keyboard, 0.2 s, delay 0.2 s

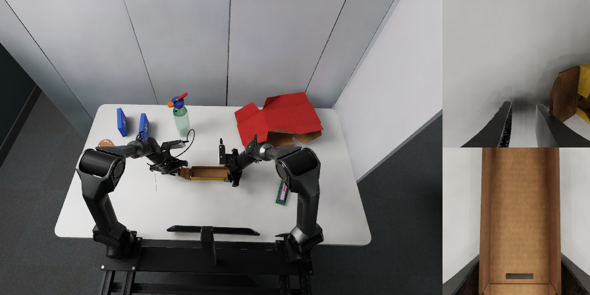R 25 961 447, -45 89 1, 1 -1 100, 53. L -188 955 447, 32 95 0, 95 -32 -1, 17. Camera 978, 0 86 51, 100 0 0

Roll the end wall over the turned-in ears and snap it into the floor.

R> x7 L> d12 r4 l5
